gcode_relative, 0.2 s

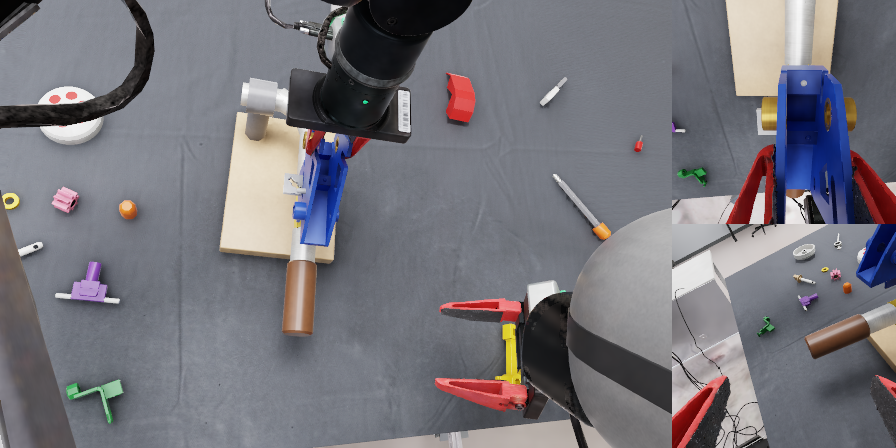R 180 -34 237, 23 90 -37, 87 -36 -33, 73. L 382 73 256, -2 -1 -100, -14 -99 1, 31. Camera 153 198 700, 31 -25 -92, -10 -97 24

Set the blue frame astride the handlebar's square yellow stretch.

T1 G91 G1 X0.0 Y0.0 Z0.0 A0.0 B0.0 C0.0 S73.5
T2 G91 G1 X0.6 Y0.1 Z0.3 A0.0 B0.0 C0.0 S0.0
